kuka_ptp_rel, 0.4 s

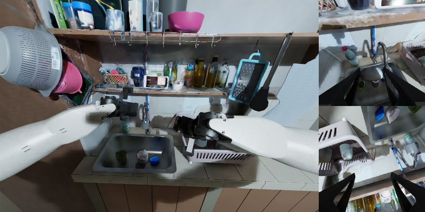R joints -82 -48 79 126 49 -3 82, 567 -66 418, 76 6 -64, 14 95 26, 89. L joints 70 61 -64 -113 103 36 -44, 689 207 452, 85 -19 -49, -24 -97 -3, 58. Torso joints -380. Base. Camera 145 59 742, 90 0 -44, 1 -100 1

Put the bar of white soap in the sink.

R: GRIP(89.6)
L: PTP_REL {A1 -1.89, A2 0.68, A3 -2.07, A4 -1.77, A5 2.42, A6 2.66, A7 -0.75}
L: GRIP(47.2)
